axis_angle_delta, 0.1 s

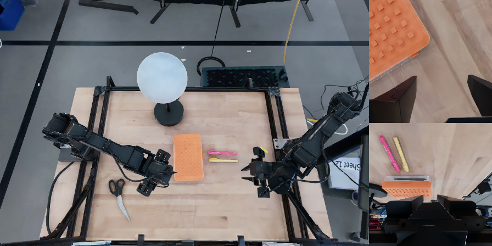R -115 -223 160, 2 69 -73, -100 1 -3, 25. L -113 108 104, -2 -29 -96, -88 46 -12, 54. Camera -296 2 1033, 41 1 -91, 1 -100 -1

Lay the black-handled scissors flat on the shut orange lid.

right position: 0.0 0.0 0.0; gripper: 2.6
left position: -2.6 6.7 -1.1; rotation: 0.36 -0.17 -0.92 14.6; gripper: 5.3
